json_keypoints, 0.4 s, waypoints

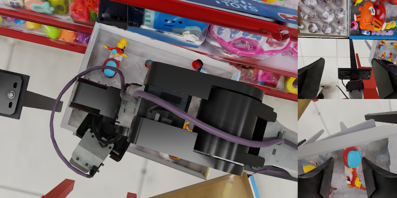R -18 57 58, -42 24 -88, 35 93 9, 53. L 276 360 538, 45 1 -89, 3 -100 1, 87. Camera -5 5 948, 7 -2 -100, 22 -98 4
{"right": {"points": [31.9, 28.1, 163.6, -30.7, 23.1, 55.1, -5.2, 90.9, 61.7]}, "left": {"points": [222.2, 359.6, 645.5, 277.6, 306.9, 538.6, 274.7, 413.9, 538.0]}}

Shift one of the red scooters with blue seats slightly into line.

{"right": {"points": [33.8, 33.1, 151.2, -27.0, 30.4, 41.6, -2.3, 98.0, 50.2]}, "left": {"points": [222.0, 359.6, 645.7, 277.4, 306.9, 538.8, 274.5, 413.8, 538.2]}}
